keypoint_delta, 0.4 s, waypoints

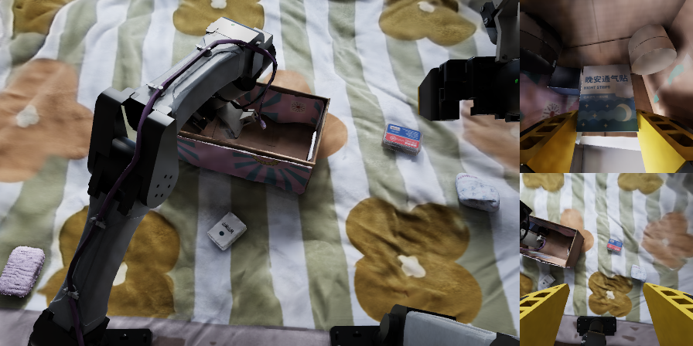R 281 358 289, 1 88 48, 100 -2 3, 93. L -123 606 454, -58 79 21, -37 -2 -93, 65. Camera 704, 3 89 45, 100 -3 0

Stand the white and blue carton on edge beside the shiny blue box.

R496504500500503494499499501 L500500499495500488505501511
